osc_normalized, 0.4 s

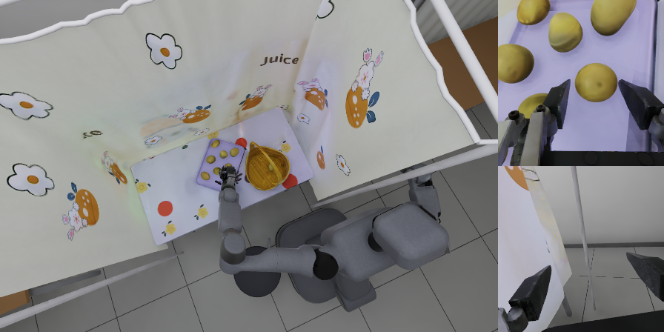R 418 -328 233, 93 26 -26, 27 -96 0, 88. L 598 401 24, 68 -19 -71, -48 -85 -23, 56. Camera 233 404 1470, 22 -8 -97, -40 -92 -1

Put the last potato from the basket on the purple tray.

[0.000, 0.000, 0.000, 0.000, 0.000, 0.000, -1.00, -0.128, -0.032, 0.193, -0.067, 0.007, -0.010, -0.28]
